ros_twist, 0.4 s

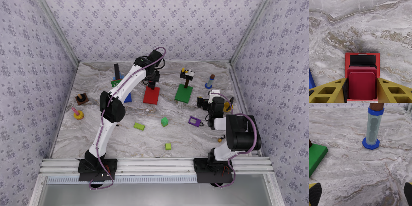R 379 -331 70, 89 -9 -45, -8 -100 4, 93. L 473 17 151, 44 -7 -90, -16 -99 -1, 31. Camera -169 -1 957, 50 0 -86, 0 -100 -1

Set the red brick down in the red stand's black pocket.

right_twist: {linear: {x: 0.000, y: 0.000, z: 0.000}, angular: {x: 0.00, y: 0.00, z: 0.00}}
right_gripper: {position: 0.093}
left_twist: {linear: {x: -0.002, y: 0.000, z: -0.002}, angular: {x: 0.00, y: 0.01, z: 0.00}}
left_gripper: {position: 0.019}
